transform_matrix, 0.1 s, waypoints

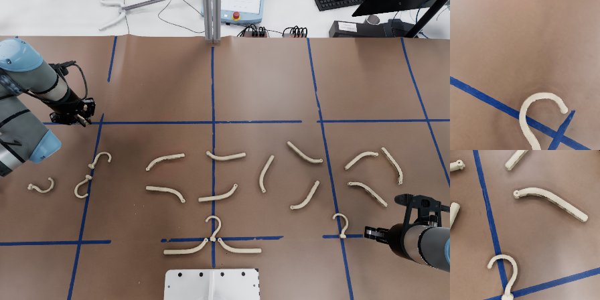R 200 -441 107, 15 -5 -99, -26 -97 1, 31. L 582 411 58, 0 1 -100, 45 -89 -1, 17. Camera 190 -22 798, 36 -3 -93, -3 -100 2
right matrix: 0.954 -0.261 0.147 0.200 -0.257 -0.965 -0.046 -0.441 0.154 0.006 -0.988 0.107; gripper: 0.031
left matrix: 0.894 0.447 -0.002 0.582 0.447 -0.894 0.007 0.411 0.001 -0.008 -1.000 0.058; gripper: 0.017

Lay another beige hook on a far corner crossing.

right matrix: 0.954 -0.263 0.146 0.200 -0.259 -0.965 -0.045 -0.441 0.153 0.005 -0.988 0.106
left matrix: 0.926 0.378 -0.002 0.590 0.378 -0.926 0.006 0.406 0.000 -0.007 -1.000 0.053; gripper: 0.000
